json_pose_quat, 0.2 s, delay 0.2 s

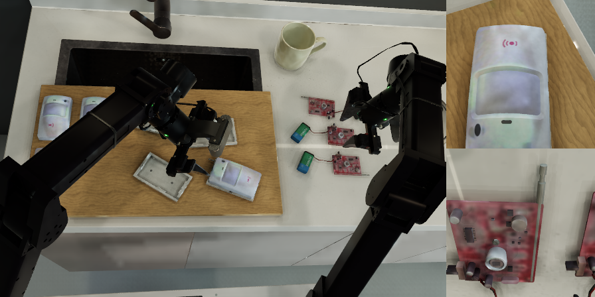R 398 -418 49, 2 26 -97, -100 7 0, 68. L 316 -92 89, -28 -64 -71, -92 40 1, 70. Camera -5 -6 862, 40 -14 -91, -5 -99 12
{"right": {"position": [0.398, -0.418, 0.049], "rotation": [0.095, -0.675, 0.726, 0.088], "gripper": 0.068}, "left": {"position": [0.316, -0.092, 0.089], "rotation": [0.318, 0.510, -0.772, 0.206], "gripper": 0.070}}

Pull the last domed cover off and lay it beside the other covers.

{"right": {"position": [0.367, -0.350, 0.098], "rotation": [0.094, -0.640, 0.758, 0.078], "gripper": 0.079}, "left": {"gripper": 0.069}}
